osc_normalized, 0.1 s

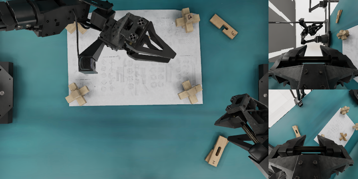R -88 -212 169, -25 50 -83, 73 66 18, 47. L 79 -58 234, -50 -87 0, 0 0 -100, 56. Camera -4 6 698, 2 0 -100, 1 -100 0

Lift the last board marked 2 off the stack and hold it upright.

[-0.071, -0.071, -0.119, -0.096, -0.056, 0.141, -0.49, -0.002, -0.001, -0.001, 0.000, 0.000, 0.000, -0.78]
